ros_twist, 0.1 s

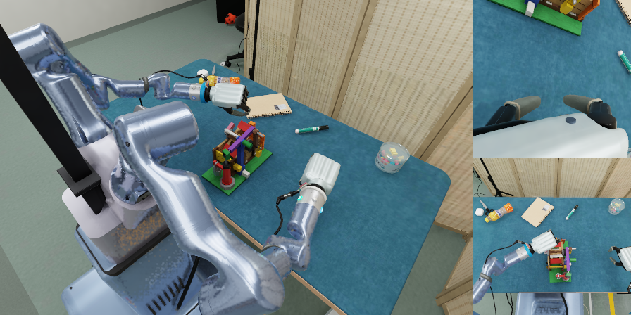R 378 -322 164, 29 50 -82, 89 18 42, 28, tips -6 71 133, -4 122 140, -12 86 85, -30 85 81, -49 91 78. L 443 -19 176, 40 -38 -83, 27 -82 51, 0, tips -8 85 128, -6 111 137, 5 86 86, 23 87 81, 41 93 79. Camera -130 -521 780, 49 47 -73, 68 -73 0

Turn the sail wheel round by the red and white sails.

right_twist: {linear: {x: 0.000, y: 0.000, z: 0.000}, angular: {x: 0.00, y: 0.00, z: 0.00}}
right_gripper: {position: 0.030}
right_thumb: {thumb_x: 0.000, thumb_y: 0.000, thumb_z: 0.000}
right_index: {index_x: 0.000, index_y: 0.000, index_z: 0.000}
right_middle: {middle_x: 0.000, middle_y: 0.000, middle_z: 0.000}
right_ring: {ring_x: 0.000, ring_y: 0.000, ring_z: 0.000}
right_little: {little_x: 0.000, little_y: 0.000, little_z: 0.000}
left_twist: {linear: {x: -0.033, y: 0.126, z: 0.007}, angular: {x: -0.09, y: 0.30, z: 0.31}}
left_gripper: {position: 0.014}
left_thumb: {thumb_x: 0.001, thumb_y: -0.026, thumb_z: 0.013}
left_index: {index_x: 0.000, index_y: 0.010, index_z: 0.006}
left_middle: {middle_x: 0.000, middle_y: 0.000, middle_z: 0.000}
left_ring: {ring_x: 0.000, ring_y: 0.000, ring_z: 0.000}
left_little: {little_x: 0.000, little_y: 0.000, little_z: 0.000}
